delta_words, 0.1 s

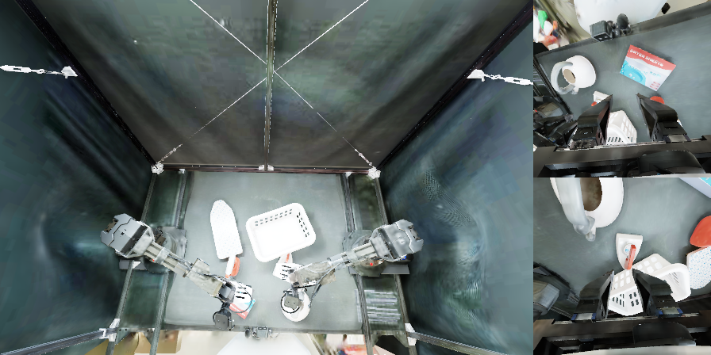R 125 1017 82, -1 99 14, -98 -4 21, 33. L -64 1012 -2, 33 94 -11, -93 35 13, 45. Camera 1146, 2 90 44, 100 -2 0

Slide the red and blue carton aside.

R left 12 up 5 away 6 tipaway 2 ccw 6 tipright 3 close 3 L right 8 down 35 tipaway 10 cw 13 tipleft 17 close 1
